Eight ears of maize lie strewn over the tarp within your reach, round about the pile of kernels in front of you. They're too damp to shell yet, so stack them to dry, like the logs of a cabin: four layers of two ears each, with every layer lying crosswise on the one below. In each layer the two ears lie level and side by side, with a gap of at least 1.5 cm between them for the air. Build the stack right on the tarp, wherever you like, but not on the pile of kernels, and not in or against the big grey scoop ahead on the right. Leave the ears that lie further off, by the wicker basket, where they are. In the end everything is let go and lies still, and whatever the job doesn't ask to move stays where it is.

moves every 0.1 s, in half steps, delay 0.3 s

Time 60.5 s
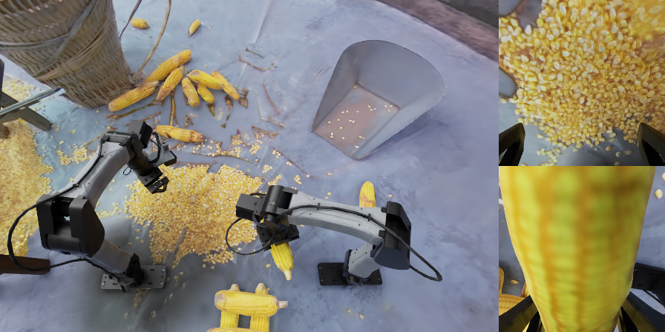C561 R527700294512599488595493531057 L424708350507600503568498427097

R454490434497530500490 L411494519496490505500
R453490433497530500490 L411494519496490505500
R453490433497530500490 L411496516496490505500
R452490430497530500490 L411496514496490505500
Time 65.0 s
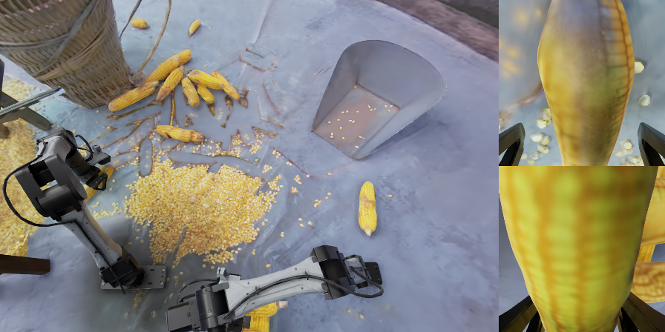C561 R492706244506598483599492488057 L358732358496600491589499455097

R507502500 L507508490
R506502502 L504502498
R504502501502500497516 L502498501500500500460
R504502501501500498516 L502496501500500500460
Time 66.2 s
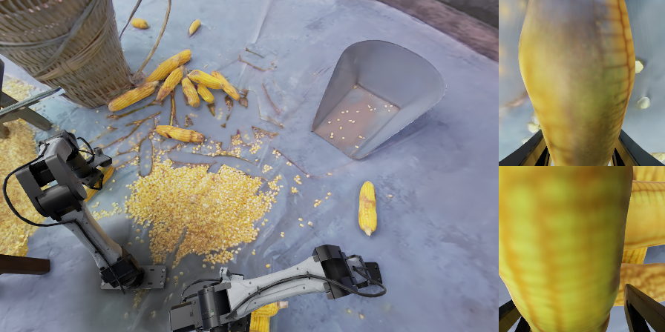C561 R494706244509598483599489489072 L359734356497599490589498455049

R489380514497500520500 L489364524511498508490
R499396542499502519505 L509366529514496511490
R507430565503502517505 L529380529516496512490
R518460580507502508500 L545398523514494511490
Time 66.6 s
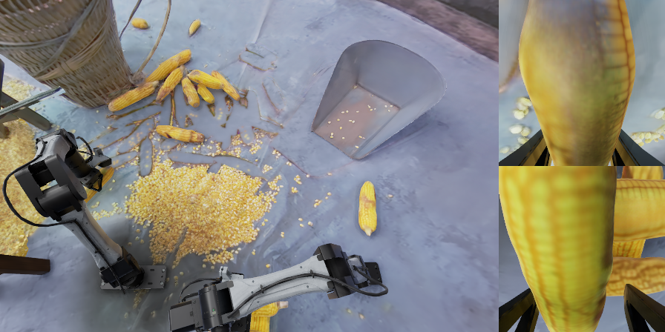C561 R494700244507598482599491489072 L361728353502598483589490455049

R529482589510500500512 L562422523513494509490
R534498589511498498512 L572438521514492508490
R536504593514498498506 L581448515512492507490
R536502593514498498510 L588458502509490504490
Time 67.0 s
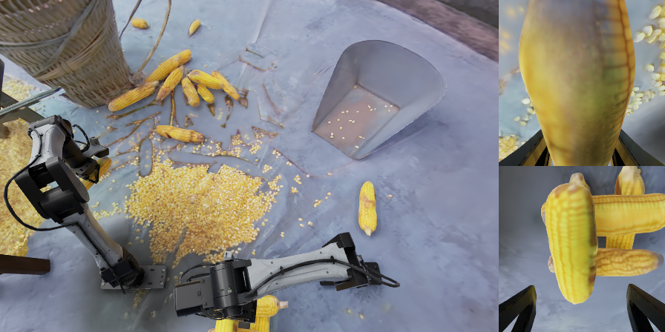C561 R496687253499598481599498487083 L368714355500599484590493456049

R536500593514498498510 L590464499506490505490
R537502592514498498505 L588466498505488504490
R538502590515498496500 L588466495506488502490
R541502590514498495500 L586468494506488502490
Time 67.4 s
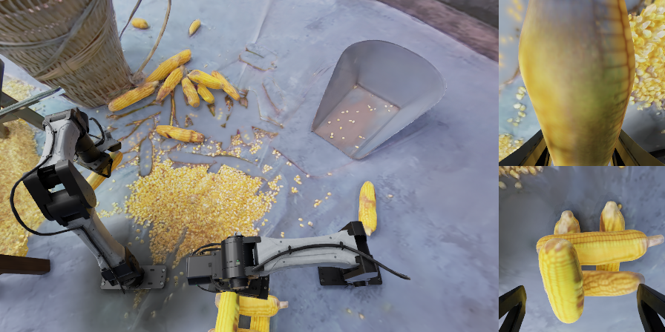C561 R501688264502599485599496486095 L379709357498599487590496457048

R539502588514496495500 L586468491506488502490
R545504588514496495500 L589468491506488502490
R549504586514496495500 L588468488506486502490
R550504584514496495500 L587468487506486502490
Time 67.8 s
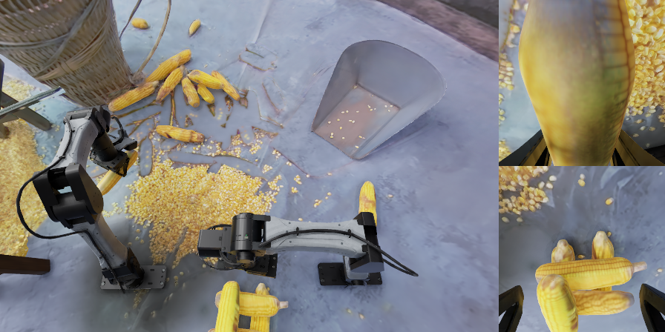C561 R506689277503599489599495484098 L394707357498599486591496458048

R550504581512496497500 L586468484506486502490
R551508580512496497500 L586470484506486502490
R551508580512496497500 L586470481507486500490
R550510577514496498500 L585470478507486500490
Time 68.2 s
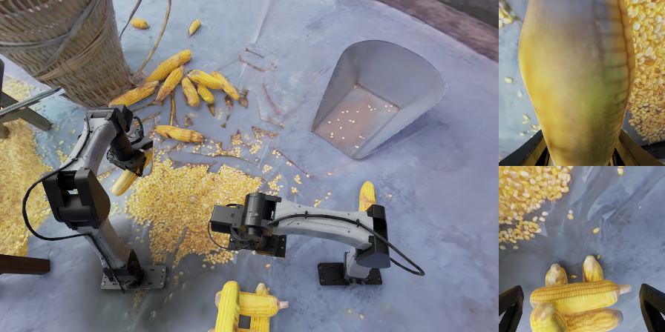C561 R514689289505600492598493483098 L409705356497599486592497460048

R553512574514496498500 L583470474506486499490
R557512572512496497500 L583470472506486499490
R558510570512496497500 L581470470506486499490
R559512568512496497500 L581468470507486500490
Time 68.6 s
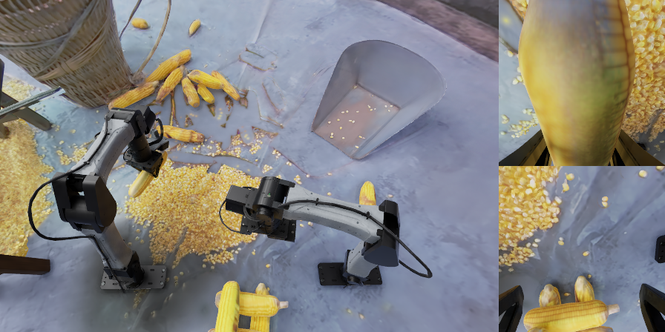C561 R521691300506600495598493482098 L423703353497599486593498462048

R561512565512496497500 L581466470507486500490
R564512562512496497500 L581464470508486499490
R566512559511494496500 L581462470511486498490
R566512556511494496500 L580460472512486497490
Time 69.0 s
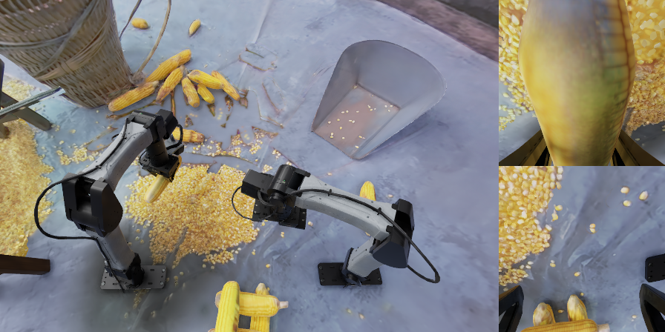C561 R529693309505600499598494480098 L437702348496599484594499465048

R568512553511494496500 L579458467512486497490
R569512548511496496500 L578456465512484494490
R570512547509496494500 L577458463512484494490
R570512544510496493500 L575458459512486494490
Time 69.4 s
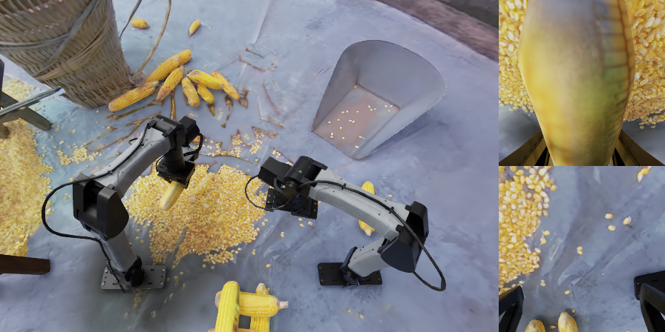C561 R539695318504600502598496480098 L450700341494598483594500467048

R572514541510494493500 L575458456512486494490
R572514538510494493500 L573458452510486493490
R574512535509494494500 L571458451512486491490
R575514530508496493500 L568460445510486490490
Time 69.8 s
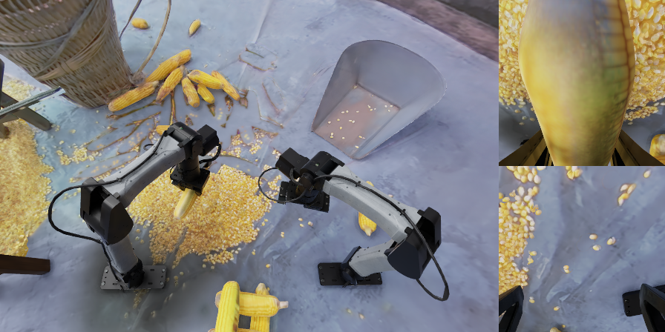C561 R548696324504600506598497478098 L462698334494599484595501469048

R574514527506496492500 L566460444510486490490
R574514525506494492500 L563458442509484487490
R573514522508494493500 L562456439509484487490
R573512519508494493500 L561456438509486487490
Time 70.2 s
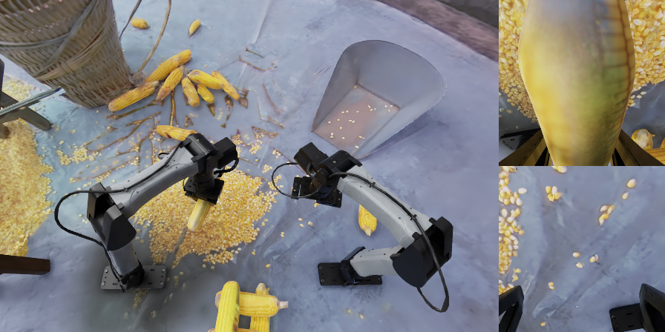C561 R559698329504600509597499477098 L474696324495599486596501472048

R573512516506494492500 L559456437508486486490
R571514515505494494500 L556456434507486488490
R571514512503494492500 L554458433505486486490
R568514508504494495500 L552460429504486488490
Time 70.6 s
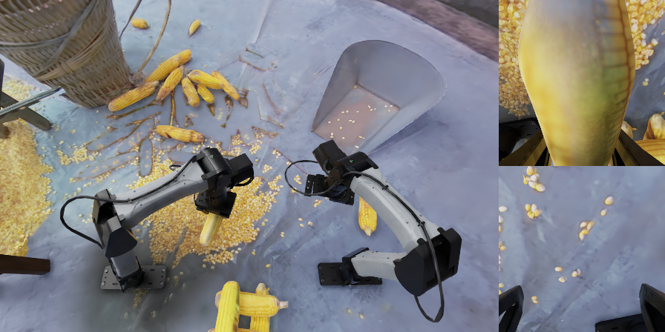C561 R569700333504599513597499477098 L483694313497599487597500474048

R565514506504494495500 L549466427503486490490
R562514503502494497500 L549468427502486491490
R559514501502494497500 L547474426500486493490
R557514500501494498500 L547482426499486494490
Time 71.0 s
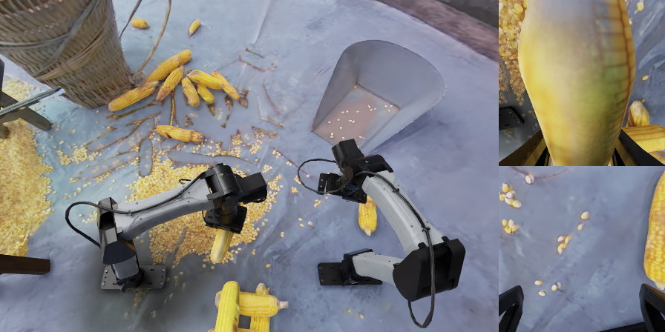C561 R580701335506599516597498476098 L491691301500599489597497477048

R556514499501494498500 L546490424498486496490
R553516499502494501500 L545492422498488496490
R551516498502492501500 L545490422498488496490
R548514496502492501500 L544488420499488494490
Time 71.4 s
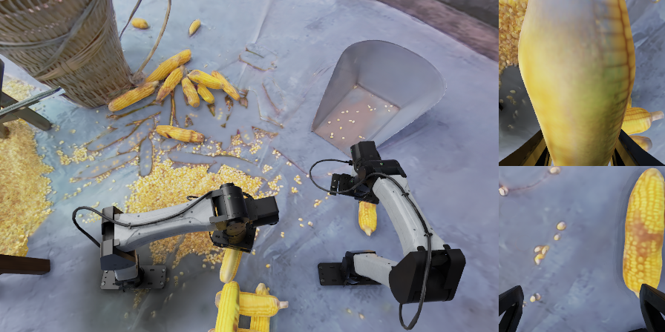C561 R592703336508598519597497474098 L499689287503599488598495480048

R546514494502492501500 L542490419498486493490
R545514496502494501500 L540490418498486493490
R545514496502494501500 L540490418496488492490
R542516496502494501500 L542492416496488492490
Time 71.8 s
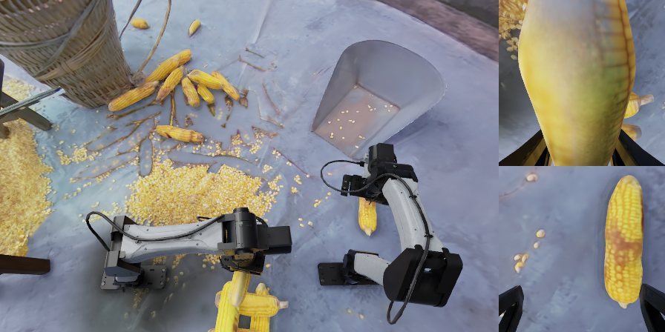C561 R600705336508598520597498474098 L504689275503599488598495482048

R539520494500494500500 L542492416495488494490
R536522494499494502500 L543492415496488495490
R534524495498494503500 L539506420496490495490
R530526497498494503500 L532518429498490496490
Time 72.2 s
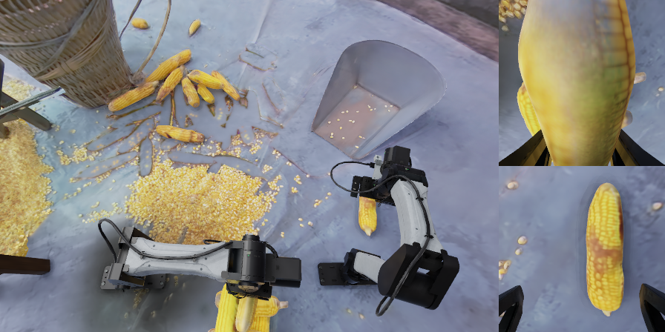C561 R608706335509597523597498474098 L509689259505599486599493485048

R524528495498494503500 L525522442497492498490
R516526495498496503500 L524518453498492496490
R511522496496496505500 L518518469500494500490
R506518495496496505500 L511520481502494504490
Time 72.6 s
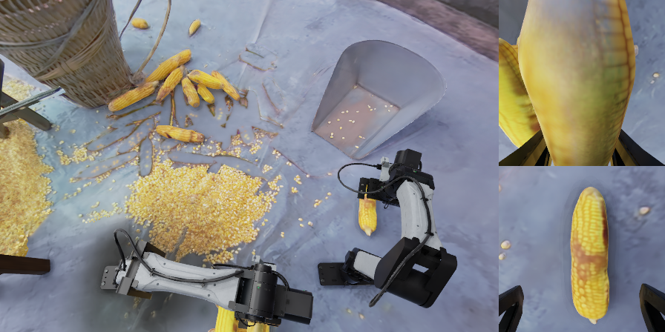C561 R613707335509597524597497475098 L513691249506599486599493487048

R505516496 L511520488502496507490
R504514498 L512516491504498505490
R504516498 L512510491503498502490
R504516498 L510508490502498501490
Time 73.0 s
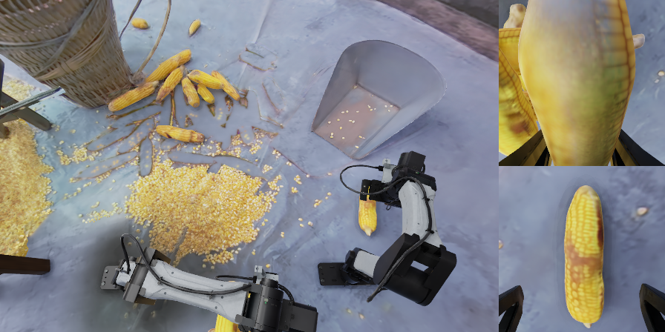C561 R615709335508597524597498476098 L514696244503599486599495489048

R504516495 L509508492502500501490
R504516495 L509508492503500502490
R502516497 L508504493
R502514497 L509498492
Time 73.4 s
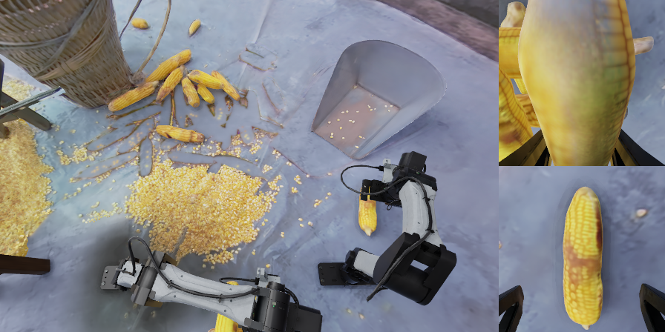C561 R616709335508597524597498477098 L515699244499599487599499490048

R501514496 L508494493
R501512496 L508492493
R500506500 L508494493
L508494493
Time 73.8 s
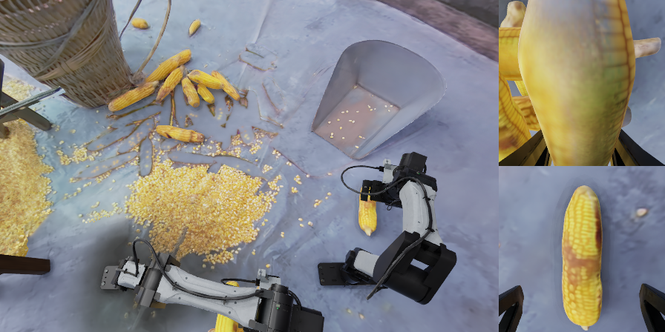C561 R616710335507597523597498477098 L515701244497599487599502490048

L506496495
L504498498
hold
hold
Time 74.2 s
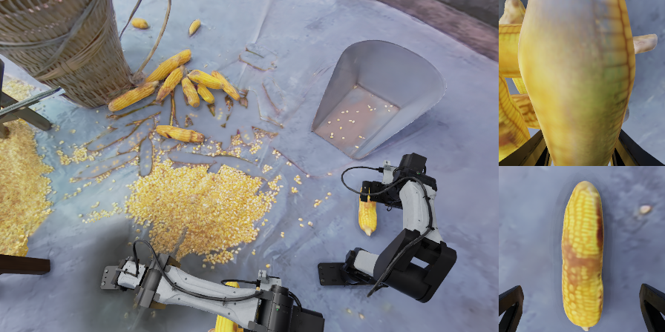C561 R616711335506597523597499477098 L516700243498599487599500490048

hold
R500530500 L500516500500500497490
R502560501 L498534499
R498578493 L490546500500500497490
R496584489 L482522501
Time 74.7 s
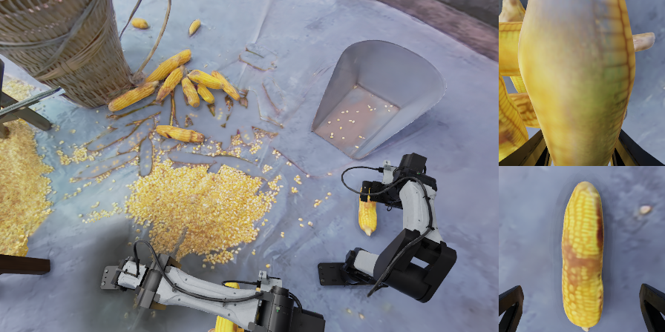C561 R616711335507597524597499477098 L516701243499599487599500490048

R499582492 L483504503
R497570490 L484504501
R497542490 L484504501
R496514495 L484504501
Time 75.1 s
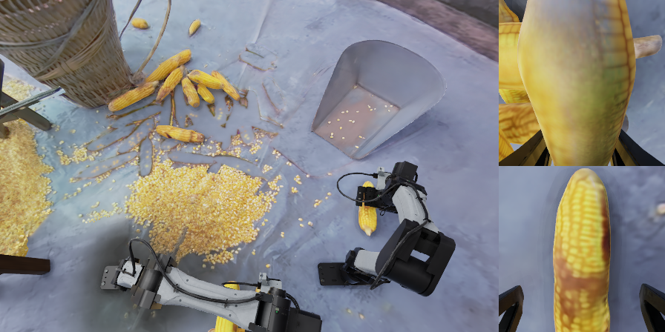C561 R617724336507597524597499477098 L517706242501599487599498490048

L486504502
L489504502
L490502500
L490502500
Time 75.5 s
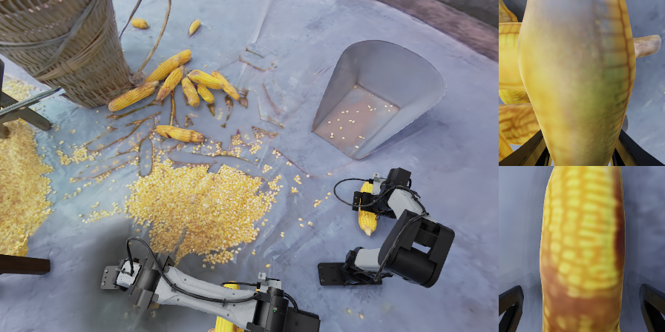C561 R616731334506597523597499477098 L517706242503599487599496490048

L492504501
L493504500
R500498500500502500460 L494502501500502503516
R500498500500502500460 L496502499500502503516
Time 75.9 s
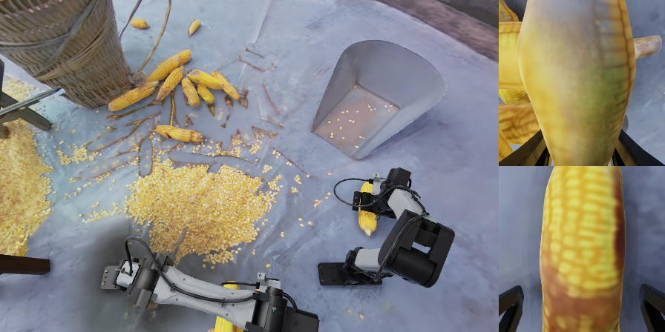C561 R616731334506597523597499477098 L516706242503599486600496491048

R500500500500502500460 L497502500499502502514
R499498502500502500460 L511498498
R500498500500500500460 L513498499
R500498500500502500460 L510498500
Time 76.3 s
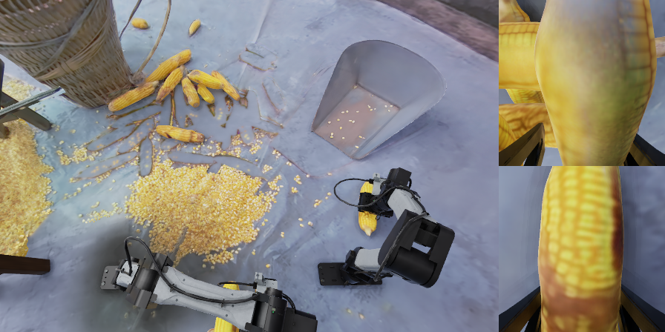C561 R617731334507597522597499476059 L514707242499599487600500490063

R500476500 L509472502498500493500
R500452500 L509446502496498489500
R501410506504498498490 L508410506496496485500
R506376519509492494490 L506382512496494482500
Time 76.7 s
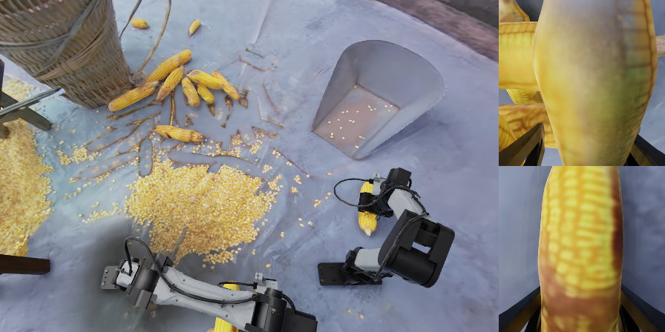C561 R616731334506597522597499476059 L514707242499599487599500489063

R498368540517484490490 L498396536499490482500
R478382543520478490490 L489424559499484482500
R462408532516474492490 L477446575502480487500
R447430525512474494490 L467468585505478494511
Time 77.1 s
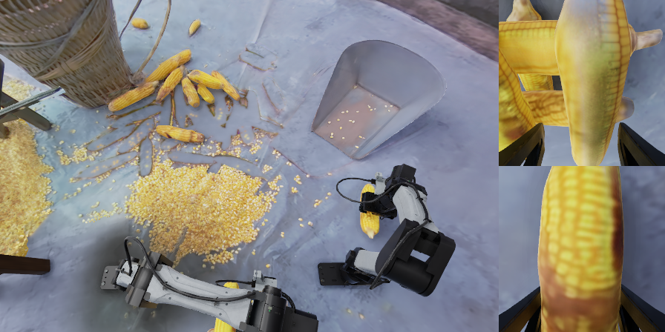C561 R614721330503599515597501476059 L513697243500599487599498490063

R438442527512476494490 L468484583508480496511
R431448526512476494490 L467494585510480497506
R432452522512480494490 L468496588510480497507
R433452520513482492490 L466492589509480494507
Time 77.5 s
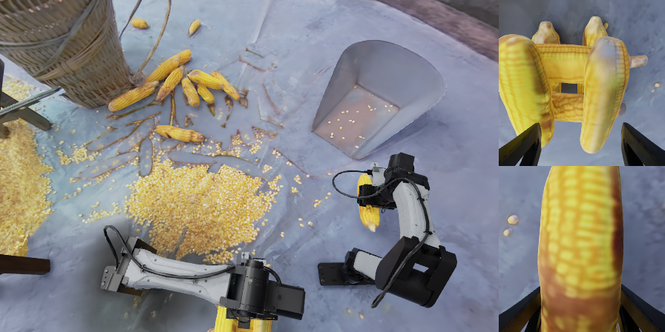C561 R606711332502598518600500490059 L508690253505599487600495499071

R433452520513484492490 L466490589509480494500
R434452516513484492490 L464492590510480493500
R434452516514484495490 L465494588510480493500
R433452513514484495490 L465496588510480493500
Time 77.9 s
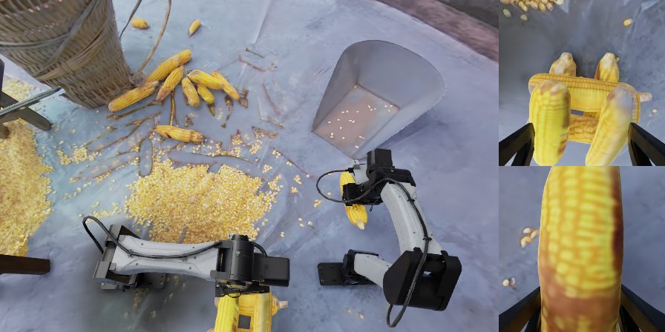C561 R591707333498598518600501508059 L501691268505599491599496511080

R432452507514482495490 L465496588512480494500
R432452502514482495490 L464496590512480494500
R433454500514482495490 L462496589512482494500
R432454497515482496490 L462498589512480494500
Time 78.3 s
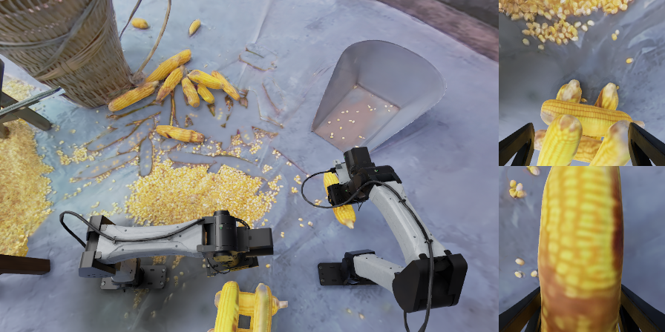C561 R579705332496598518598500520059 L495691280508600494598494521080

R433454493514482498490 L462500589514480495500
R434456489514482498490 L462502586514480495500
R435456484514482498490 L460504588514480495500
R434458481513482499490 L459504586514480498500
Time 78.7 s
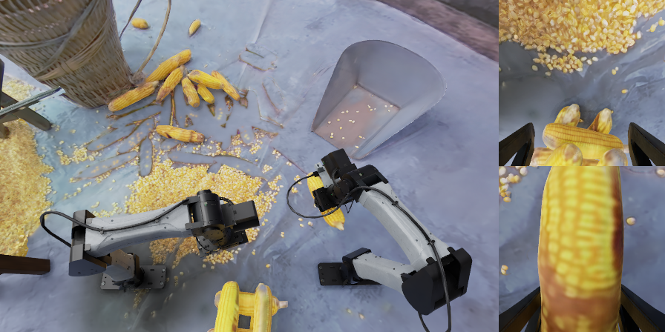C561 R565701327494598518593499536059 L488692295511599499594490534080

R434460481513482499490 L459504586514480498500
R434460479513482499490 L459506586514480498500
R435460474513482499490 L458506588513480499500
R436460475513482499490 L456504587513480499500
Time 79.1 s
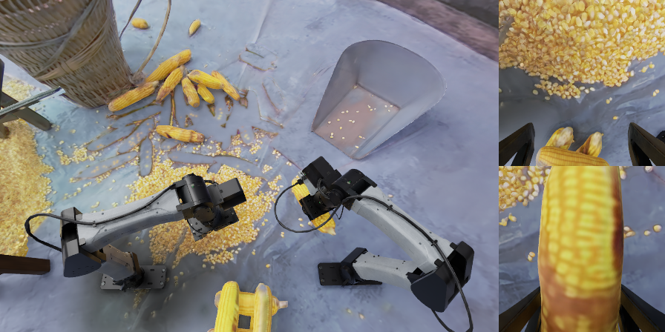C561 R554698321492598518587498549059 L482694308512599505589487544080

R436460473513482502490 L458504588513480499500
R438460469513482502490 L456506587513480499500
R439458465513480502490 L456508584513480502500
R440458463512480504490 L456510584512480504500
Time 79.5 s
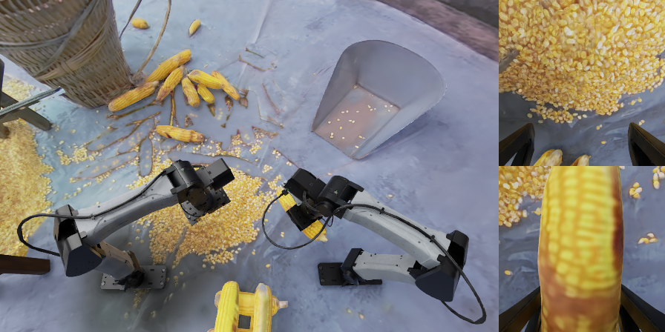C561 R545696314491598517580497560059 L477696320512599510583484553080

R440460461512480504490 L454512586512480504500
R442460460512482504490 L455518588511478506500
R443462456512480504490 L453522587508478506500
R444462454512480507490 L454522586507478508500
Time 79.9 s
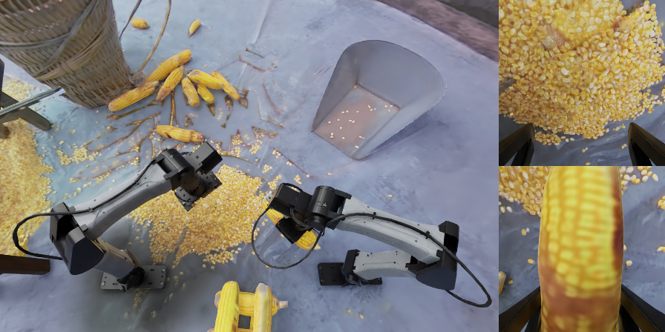C561 R536693305489598516570496571059 L471696333513598517576479562080

R447464451512480507490 L455518588508478506500
R448466449512482507490 L458512591511478506500
R450470446511482506490 L459506596512478504500
R450472446510480507490 L460500598514478505500
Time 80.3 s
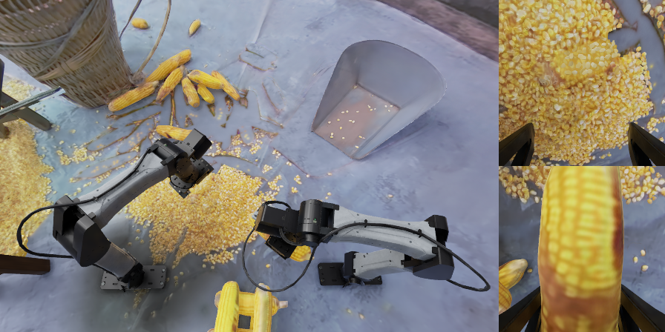C561 R528691295487598515559495581059 L463700346509597521568478570080

R453474443510480507490 L459500599514478505500
R454476441510480510490 L459500599514478505500
R455476440510480510490 L458500601514478505500
R455476440510482510490 L456502600514476505500
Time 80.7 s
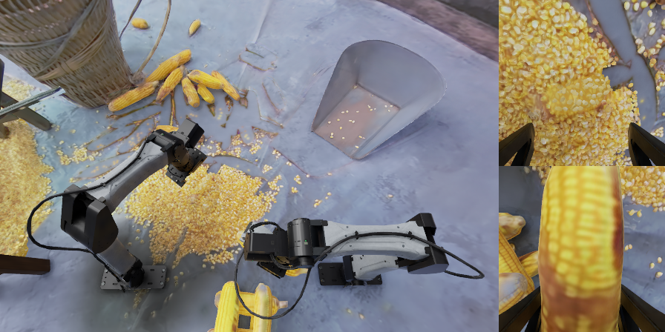C561 R521690283486598514547494588059 L457703358505597525559477577080

R453474436510482510490 L455502601514476505500
R456476435509482512490 L455502598512476504500
R459476435507482510490 L454502600512476504500
R459476435507482510490 L452504599512476507500
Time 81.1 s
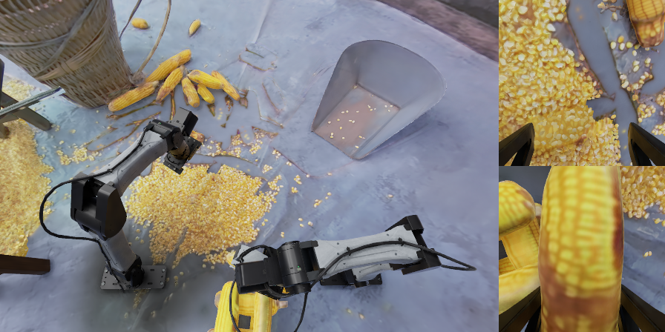C561 R516690271485598513535493594059 L451705371501596529551475582080

R458476432507482510490 L452504599512474507500
R461478432507482510490 L452506599512474507500
R462478430507484510490 L449506596511474506500
R463478433507484510490 L448508591509474504500
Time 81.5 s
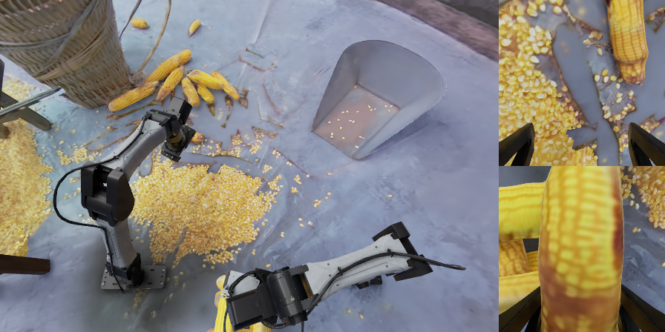C561 R511689256483598511522493597059 L444707387496595532542473586080

R470478456506490512490 L460504565506480505500
R473482463506496512490 L464508556506482505500
R474482468506500512490 L469508552506484505500
R472484464506502512490 L468510553506484505500
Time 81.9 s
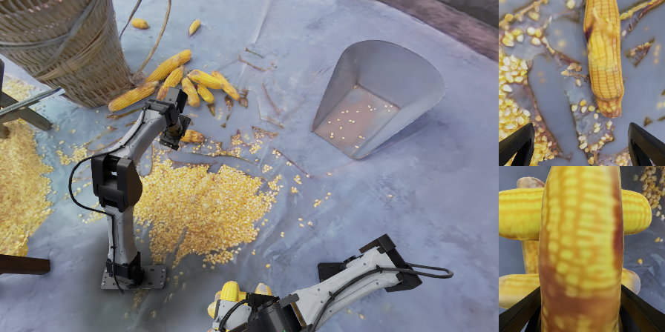C561 R508690246482598510512493599059 L439709399492593535535470589080

R475486469506502512490 L466514547505484506500
R476484475506502512490 L468514541504486505500
R477480481505502514490 L472508534505486504500
R477480483503502512490 L475506531505488504500
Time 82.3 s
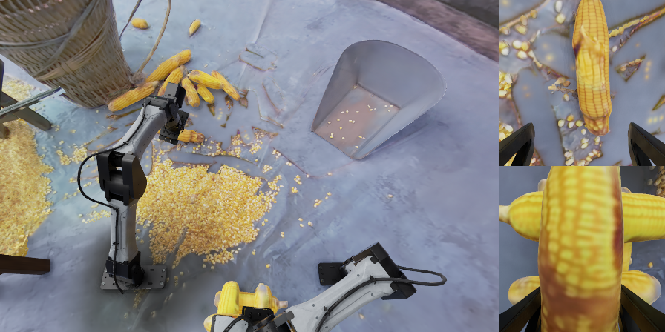C561 R506691239482598510511492599059 L436710405489593536531469590080

R478480486504502511490 L474506528505488504500
R480480490504502511490 L477506525505490504500
R480482490506502512490 L476510522502490504500
R481484489506500512490 L477510525502492504500
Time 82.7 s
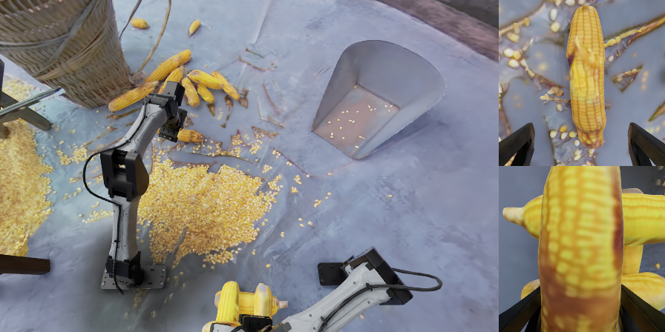C561 R505691236482598510511492599059 L434712409488592536528468591080

R480482490506500512490 L478510523503492502500
R482482494504500511490 L479508519503492502500
R481480499503502512490 L481504516503494502500
R483478500503500512490 L484504515503494502500
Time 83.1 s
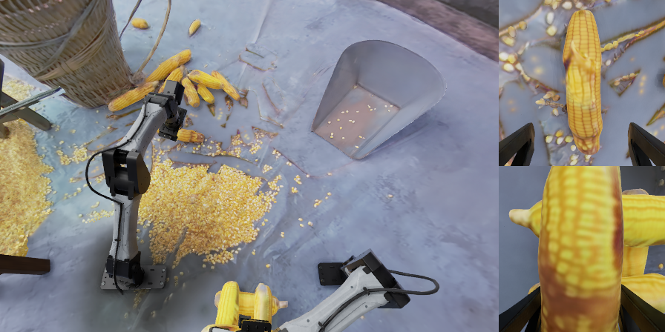C561 R505692234482598510511492599059 L433713410487592536527468591080

R483478500503500512490 L485504517503494502500
R483478500503500512490 L487504515503494502500
R484480501504500511490 L486504512502494504500
R489486502504500508490 L490502507
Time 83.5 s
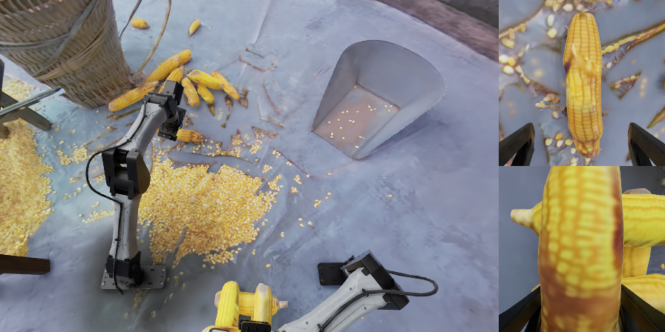C561 R505692233482598510512492599059 L433713411487592536527468591080

R494494501 L495500504
hold
hold
hold
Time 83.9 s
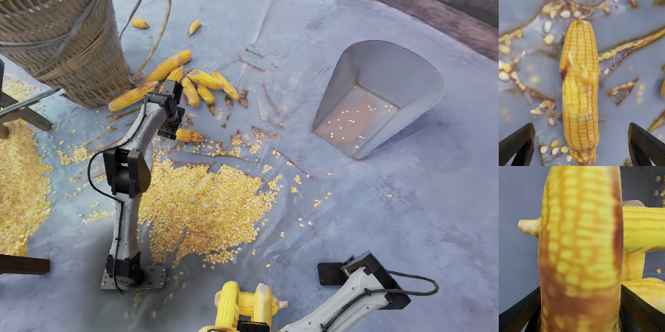C561 R503690234477597512512490599059 L431714413485592537525468591080

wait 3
R500518500 L503528510
R502532501500500497490 L506556519
R506546505 L507578525
R514542511502500491490 L507592520
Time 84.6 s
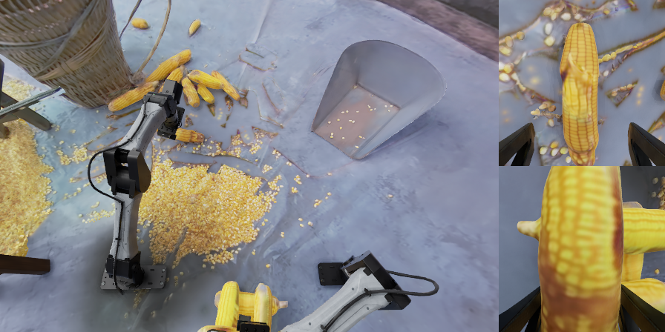C561 R502690233477596512512490599059 L431714413484592537525467591080

R514526511500500493490 L507596518
R511512508 L506584509
R511510508 L504556501
R511508508 L502526497
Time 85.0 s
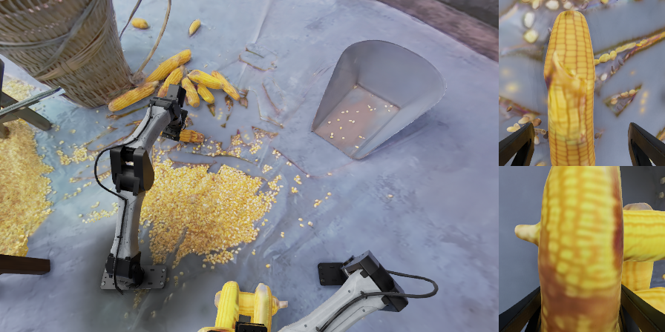C561 R501694233476596512512490599059 L432724418485591539524465591080

R511508508 L502508497
R511504506 L502506497
R512504504 L504506495
R509504504 L502506497
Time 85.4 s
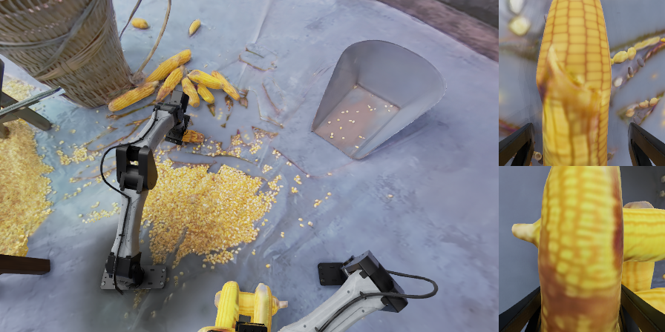C561 R502695233477596512512490599059 L432732419484592537524467591080

R508504503 L504508495
R506504502 L502506494
R506504502501500496516 L502504494500500500460
R503504502500500497516 L502500497500500500460
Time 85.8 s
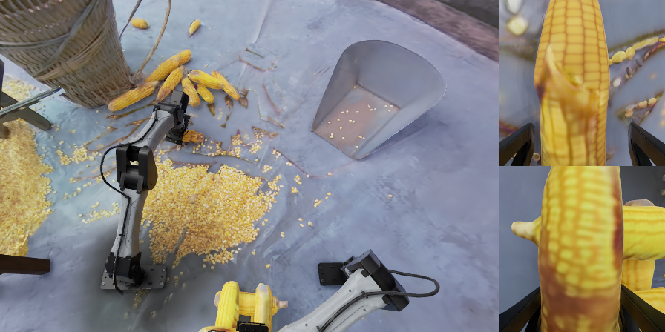C561 R502695233477597512512491599059 L432732419484591537524467591080

R502504501500500497514 L501494498500500500460
L500490500501500498460
R497498498 L500490500501500498460
R497498498 L500492500501500498460
